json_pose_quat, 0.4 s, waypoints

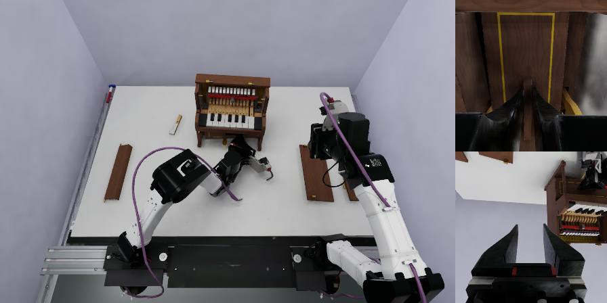R 288 -252 276, 80 15 -59, -18 98 0, 36. L 443 -41 76, 89 -44 -9, -10 1 -100, 8. Camera -159 19 971, 51 -1 -86, 1 -100 1
{"right": {"position": [0.288, -0.252, 0.276], "rotation": [0.453, -0.079, 0.887, 0.042], "gripper": 0.036}, "left": {"position": [0.443, -0.041, 0.076], "rotation": [0.345, -0.399, 0.621, -0.580], "gripper": 0.008}}

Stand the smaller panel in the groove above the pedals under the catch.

{"left": {"position": [0.443, -0.036, 0.079], "rotation": [0.343, -0.365, 0.617, -0.607], "gripper": 0.000}}
